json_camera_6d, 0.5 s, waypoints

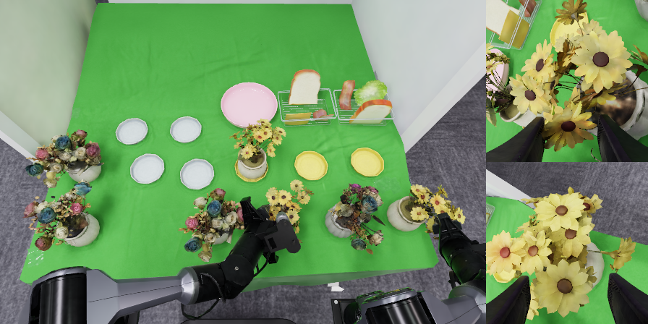R 487 168 693, 31 -27 91, 42 90 13, 56. L 66 128 704, 38 -36 85, 41 89 19, 38. Camera 855, 1 -47 -88
{"right": {"position": [0.487, 0.168, 0.693], "rotation": [0.852, -0.348, -0.390, 0.425, 0.896, 0.127], "gripper": 0.056}, "left": {"position": [0.066, 0.128, 0.704], "rotation": [0.831, -0.276, -0.483, 0.407, 0.893, 0.191], "gripper": 0.038}}

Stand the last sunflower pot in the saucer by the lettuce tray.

{"right": {"position": [0.487, 0.168, 0.693], "rotation": [0.852, -0.348, -0.390, 0.425, 0.896, 0.127], "gripper": 0.055}, "left": {"position": [0.066, 0.125, 0.700], "rotation": [0.826, -0.276, -0.492, 0.414, 0.889, 0.196], "gripper": 0.000}}
